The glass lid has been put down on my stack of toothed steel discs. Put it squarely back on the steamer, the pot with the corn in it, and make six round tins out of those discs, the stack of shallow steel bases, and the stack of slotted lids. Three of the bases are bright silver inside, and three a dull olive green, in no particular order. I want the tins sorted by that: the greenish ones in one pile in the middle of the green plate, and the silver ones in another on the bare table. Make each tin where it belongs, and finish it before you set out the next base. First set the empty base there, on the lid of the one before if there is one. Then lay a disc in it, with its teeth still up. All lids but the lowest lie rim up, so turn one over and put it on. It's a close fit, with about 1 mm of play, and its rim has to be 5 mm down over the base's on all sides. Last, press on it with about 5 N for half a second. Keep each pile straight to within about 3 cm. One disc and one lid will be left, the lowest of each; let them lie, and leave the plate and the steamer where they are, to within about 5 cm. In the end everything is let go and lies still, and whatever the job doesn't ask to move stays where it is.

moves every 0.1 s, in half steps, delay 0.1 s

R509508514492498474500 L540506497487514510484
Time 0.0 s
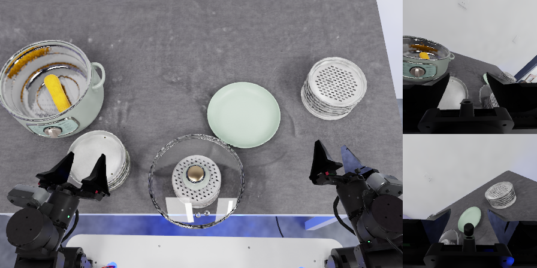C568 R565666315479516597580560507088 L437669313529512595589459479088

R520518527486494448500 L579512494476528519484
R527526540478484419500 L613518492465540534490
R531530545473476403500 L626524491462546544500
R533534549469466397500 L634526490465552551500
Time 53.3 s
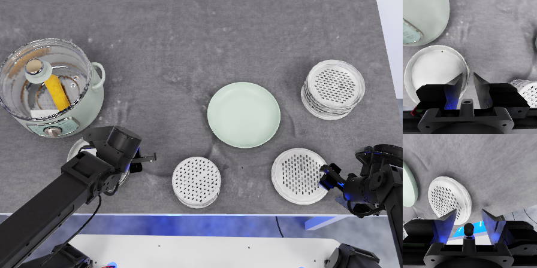C568 R576711299472594520575534443053 L449702321494589546599500511025

R479462515496500495461
R457476528492500491480
R430492550486504485493
R414502569484506478500
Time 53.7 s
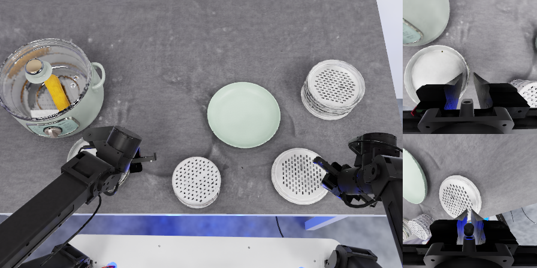C568 R569704303474595516578531445006 L449702321494589546599500511025

R405508581485508476500
R407510583486510475500
R419516572488510476500
R432520559488508479500
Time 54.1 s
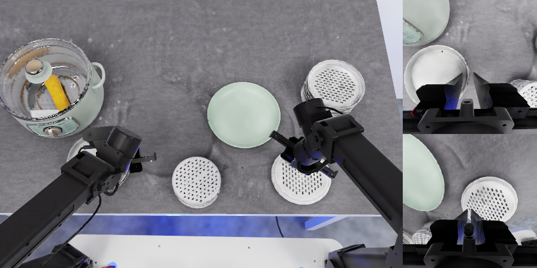C568 R550705318486599507581515443006 L449702321494589546599500511025

R466530532494506485500
R490536513497504490500
R508536503498504493500
R508534503
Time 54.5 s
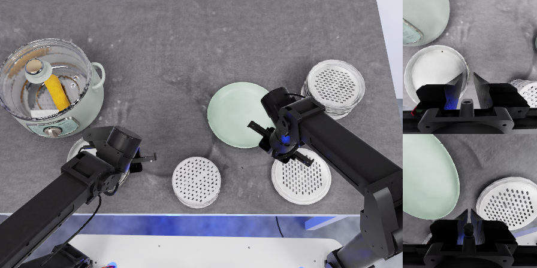C568 R542710324492600503580508441006 L449702321494589546599500511025

R515522496
R522512491
R526506489
R523502489
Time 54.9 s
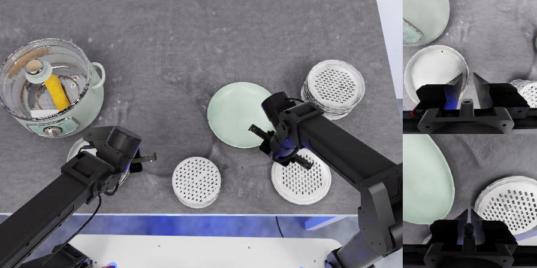C568 R544714322493600502579507440006 L449702321494589546599500511025

R520502493
R518502493
R507500500
R498496506
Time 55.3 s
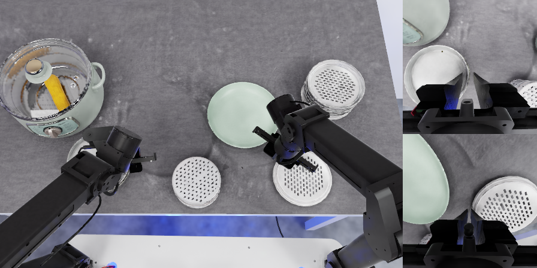C568 R546713321492600503579508439006 L449702321494589546599500511025

R500476507504500501500
R507460500506500505500
R534468478514500515500
R558486458518500523500
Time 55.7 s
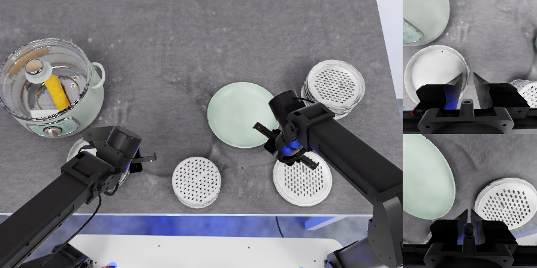C568 R546708322488599508579514440006 L449702321494589546599500511025

R572506449519498524500
R569512454521496525500
R542508474514496515500
R515502494508494506500
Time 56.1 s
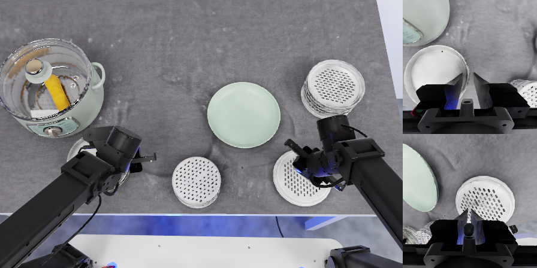C568 R558708312474595517574531440006 L449702321494589546599500511025

R501500506504496501500
hold
hold
hold
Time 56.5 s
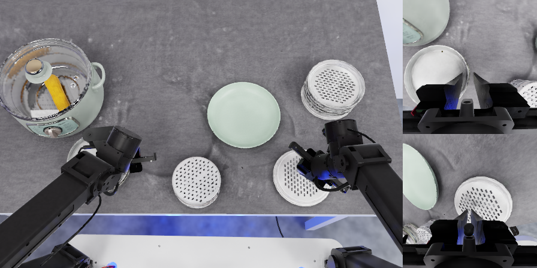C568 R559708312471594519574535443006 L449702321494589546599500511025

hold
R496500505501500498540
R490502507501500498540
R487504510501500498540
R488502513501502498540
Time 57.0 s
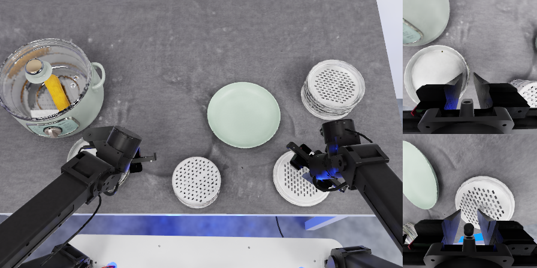C568 R557709312471594519575535444044 L449702321494589546599500511025

R489498514501502498537
R493500510500502497522
R500506503496502495508
R504508498496502495500
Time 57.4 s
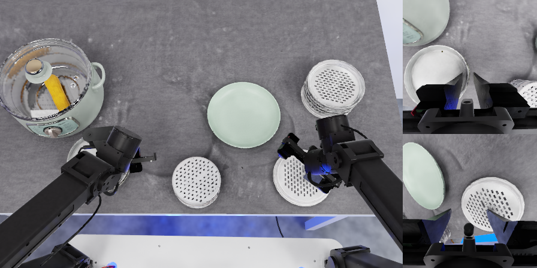C568 R554708315470593521575537444085 L449702321494589546599500511025

R505508496
R505508496
R505508496
R505508496
R505508496
R505508496
R505508496
R505508496
R505508496
R505508496
R505508496
R505508496
R505508496
R505508496
R505508496
R505508496
R505508496
R500500500500500500500
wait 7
R500490500 L498502499500500500476
R500480500 L496502499500500500476
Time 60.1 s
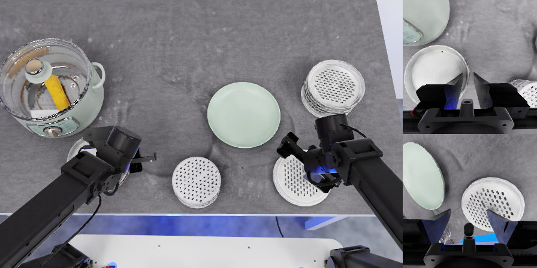C568 R554708315470593521575536444086 L449702321494589546599500511019

R501458498 L497502500500500500488
R501442498
R518448516510470490500 L500492500
R536462532518440479500 L500482500
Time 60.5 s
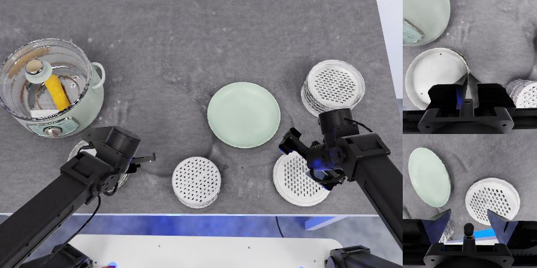C568 R555700316470593521576536446086 L448702321494589546599501511002

R549472544527412467500 L500460500
R555474550530398463500 L500446500
R558478553529392461500 L541454488495524504499
R557480554527390460500 L581472475491546506499
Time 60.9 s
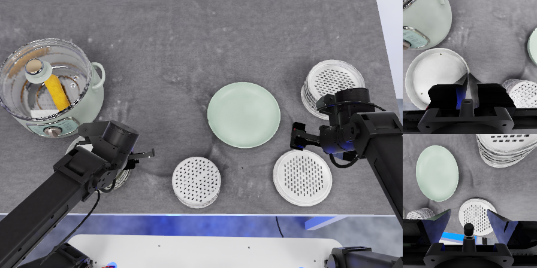C568 R564695325476595522597525496086 L450695322496589546600500510002

R557484554524388461500 L618484465488566506499
R557486554521386461500 L630484462488574506499
R555490553519386461500 L639490461489578504499
R554490552517386460500 L639496461492578504499
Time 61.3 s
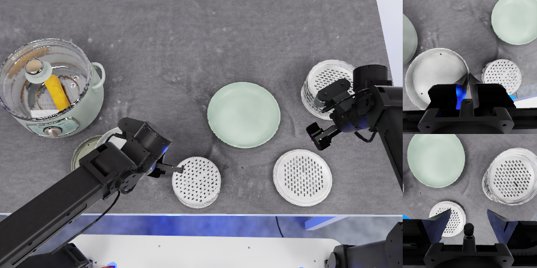C568 R576693336484596523580499560086 L472691316510592539595502469002

R552496554513386462500 L637502462493580502499
R554500555510388463500 L639504463494580501499
R549512548506396465500 L642508463496582499499
R543522542504402468500 L643510461497582498499
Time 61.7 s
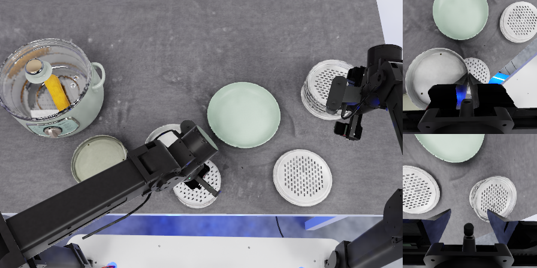C568 R586692347492597523522479595086 L498692310525594525569501428002

R523536527501438481500 L641514460499582494499
R508544513500470493500 L640518459500582493499
R496528505500490500500 L640524459499582492499
R496512502 L640528459499580492499
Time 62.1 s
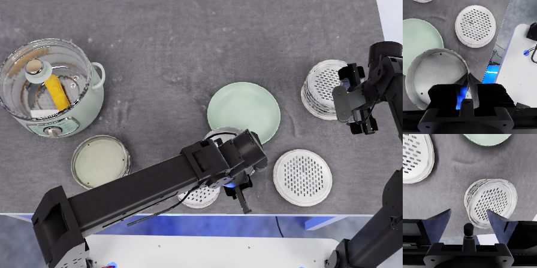C568 R591699352495597522485478596086 L525695303536593509525499403002

R496502499 L634536457500580490499
R495502496 L629542456498578489499
R495500496 L603548462497564490499
R494500498 L575552469498550493499
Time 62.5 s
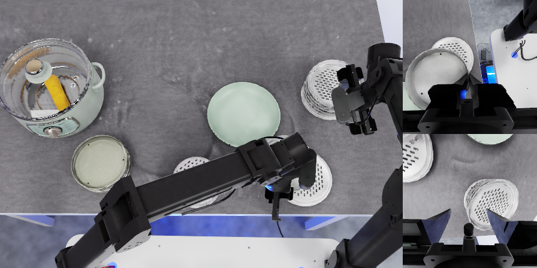C568 R591700352495597522484477596086 L551702297542590491479500402002

R494500498 L538546479498530496499
R496500499 L514542485497516498499
R496500499 L503524492497506498499
L505512494
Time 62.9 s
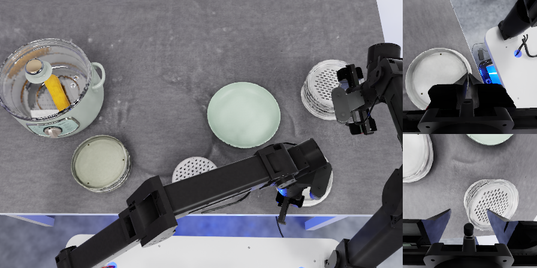C568 R591700352495597522484477596086 L557709295541590484463500407002

L501508496
L499508494
L499508494
L499508494
L499508494
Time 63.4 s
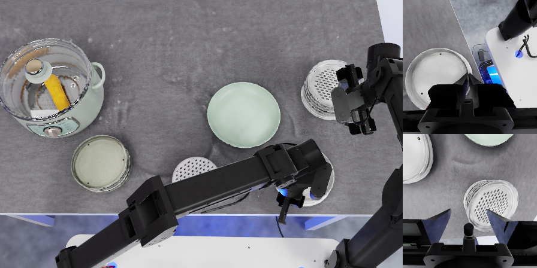C568 R591700352494597522484477596086 L558709295542589483462501407002

L498506496
L497506498
L497506498
L497504498
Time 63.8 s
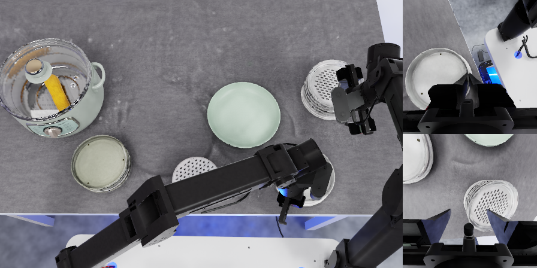C568 R591700352494597522484477596086 L558710294543589482462500408002

L498504499
L498504499
L498504499
L497504500
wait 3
R504500498500502497460 L498502499500500503514
R511500496498502496460 L498502499500500503510
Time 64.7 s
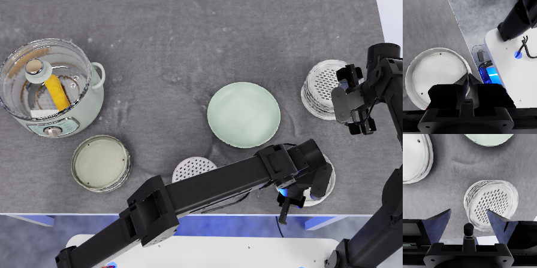C568 R591700352494597522484477596080 L558710294543589482462500408003

R511500496498502496460 L499488502502500501507
R510500497498502496460 L502476507
R508500499499502494462 L502454507
R507500500500502497478 L505430504
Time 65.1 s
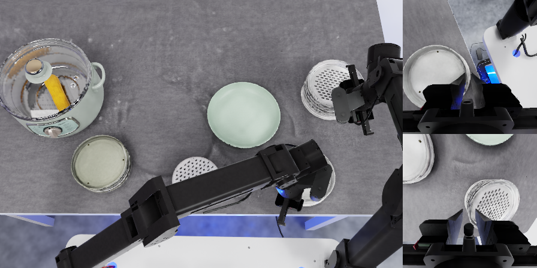C568 R591700352495598521485478596019 L557709294539590481462498408012

R506492499500500497495 L473428520517508490500
R503484500 L434442536530516490500
R507484480 L411440553545524486500
R511488461 L406430570554528485500
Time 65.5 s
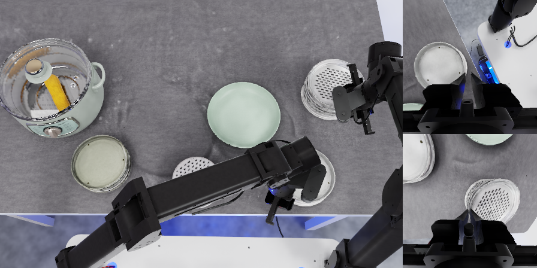C568 R591698351496598521485479597004 L547701295537592488455506411012

R512494450 L402428569557532487500
R512500450 L400432565556532492500
R507508470 L398434564556532499500
R506512492 L399432562556530502500
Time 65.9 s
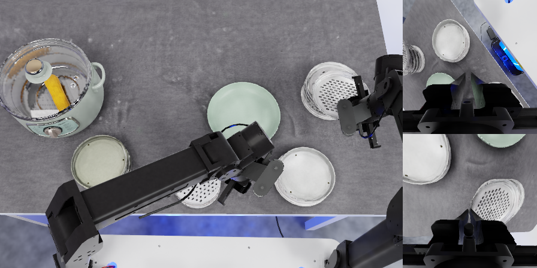C568 R593698342496598519486480597004 L525692307539592510441533426012

R504508505 L415440554546526504500
R504502505 L434446546538522503500
R503500502 L468464526523514499500
L493474512512506497500
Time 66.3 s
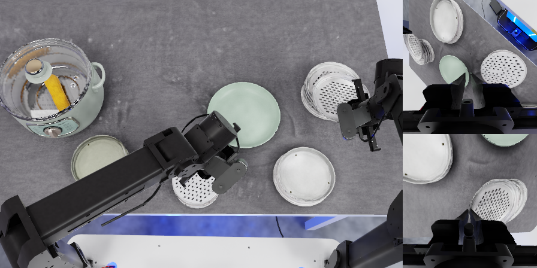C568 R593699342496598520485479597004 L509685316536589527429545445012

L509480504505502494500
L509480504505502494500
L509480504503502492500
L508478503503500492500
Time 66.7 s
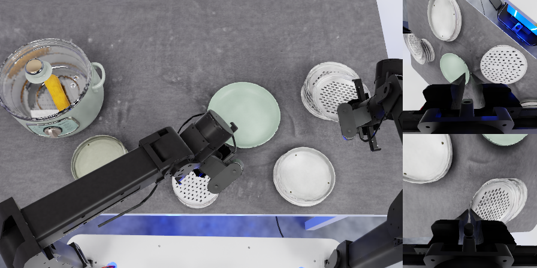C568 R593699342496598521485479597004 L508684317535589528428545448012

L509482502503500492500
L506488502
L503494500
hold
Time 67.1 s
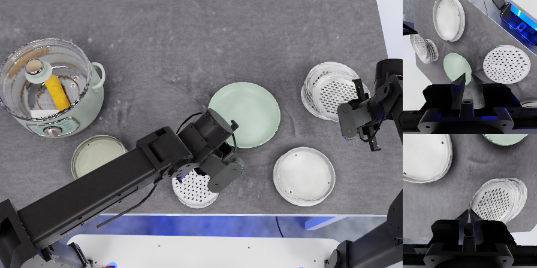C568 R593699342496598521485479597004 L509682317538588530429548449012

hold
hold
hold
R500494500500500500540 L518522513500500500540
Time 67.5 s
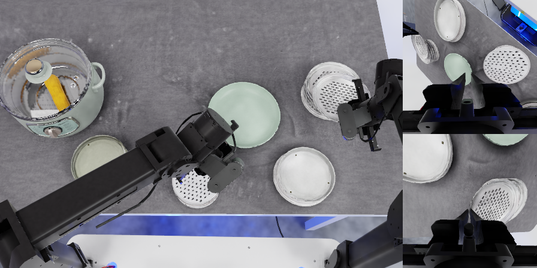C568 R593699342496598521485479597004 L509682317539587530429549449012

R500488500500500500540 L535544523500500500540
R500480497529500504540 L538562526500500500540
R500474493560500510540 L532560524500500500540
R500470507582500513540 L518552513501500498532
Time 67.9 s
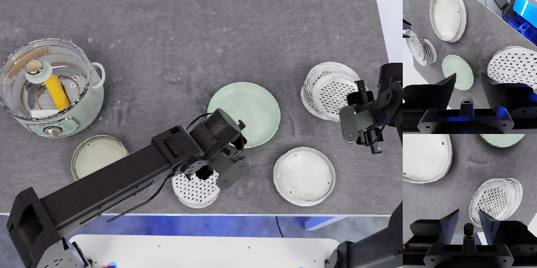C568 R593698340495595530486469594054 L514690321538588529429548448064

R497468528592498513525 L506544505500500500516
R495478536590498512509 L502524501
R497484540586498511500 L502510501
R498492550555500506500
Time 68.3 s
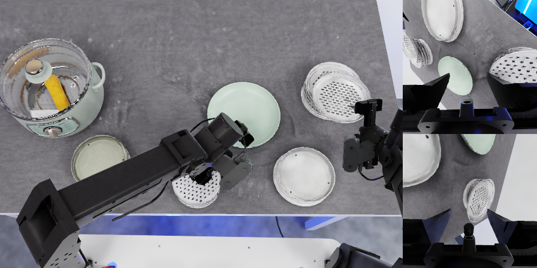C568 R593697341488567573490426567086 L515697322538588529429548448087

R496494559528500503500
R495496551512500501500
R497498540
R500496527
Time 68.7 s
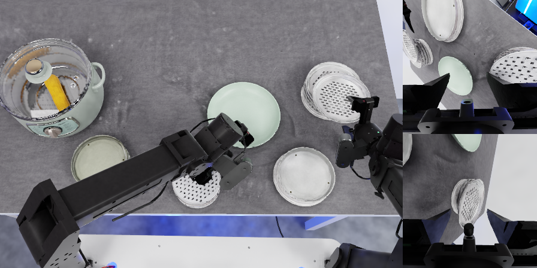C568 R591697349485554583491416553086 L515697322538588529429548449087

R500494520
R502496511
R502496507
R504498505
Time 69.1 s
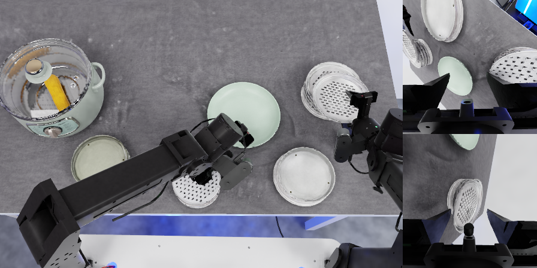C568 R591697352486553584491415552086 L515697322538588529429548448087

R504498505
R504498505
R502498504
R502498504
hold
